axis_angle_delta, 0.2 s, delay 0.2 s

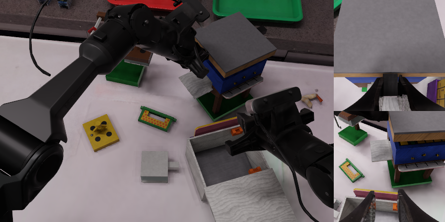R 325 -99 222, 71 42 -57, 50 -87 -1, 23. L 464 -4 218, 40 -56 -73, -80 -60 1, 16. Camera 2 15 752, 51 6 -86, 11 -99 0

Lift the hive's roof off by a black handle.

right rotation: 0.65 -0.76 -0.02 0.1; gripper: 2.4
left position: 0.1 0.1 1.5; rotation: -0.32 -0.95 0.04 1.6; gripper: 0.0
